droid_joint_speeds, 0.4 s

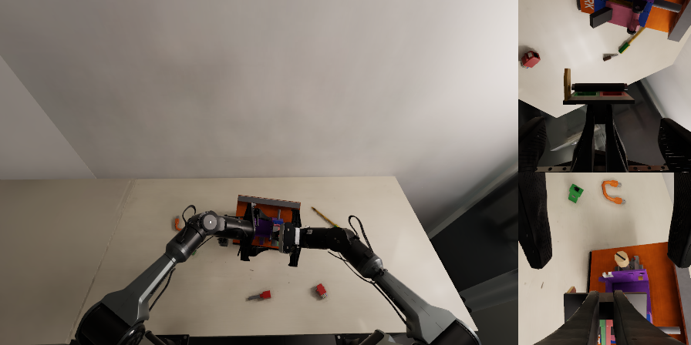R joints 31 79 -61 41 39 -89, 284 -41 252, 36 66 -66, 91 -10 40, 12. L joints -29 88 -72 -48 50 -81, 282 -1 272, 21 -74 -63, 90 -10 41, 84. Camera -52 34 926, 67 -2 -74, -1 -100 2

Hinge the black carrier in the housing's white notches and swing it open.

[0.01, 0.00, 0.00, -0.01, 0.00, 0.01, 1.00, 0.00, 0.00, 0.00, 0.00, 0.00, 0.00, 0.15]
